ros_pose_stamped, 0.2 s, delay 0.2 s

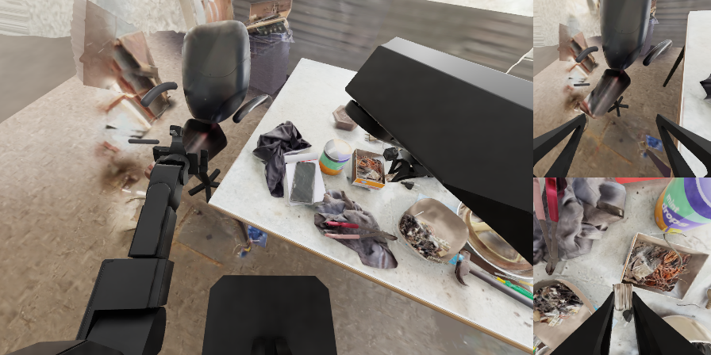R 529 -363 98, -4 22 -97, 100 4 -3, 24. L 607 274 105, 85 10 -52, 2 -99 -15, 99. Base. Camera 218 25 615, 50 0 -86, 0 -100 1
right_pose: {position: {x: 0.5286, y: -0.3630, z: 0.0979}, orientation: {x: -0.690, y: -0.715, z: -0.066, w: 0.091}}
right_gripper: {position: 0.0241}
left_pose: {position: {x: 0.6071, y: 0.2741, z: 0.1046}, orientation: {x: -0.872, y: 0.026, z: -0.483, w: 0.069}}
left_gripper: {position: 0.0992}
base: {forward: 0.0000, left: 0.0000, turn_left: 0.000}

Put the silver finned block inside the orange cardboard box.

right_pose: {position: {x: 0.5767, y: -0.3404, z: 0.1007}, orientation: {x: -0.718, y: -0.686, z: -0.082, w: 0.084}}
right_gripper: {position: 0.0000}
left_pose: {position: {x: 0.6071, y: 0.2742, z: 0.1043}, orientation: {x: -0.872, y: 0.026, z: -0.484, w: 0.069}}
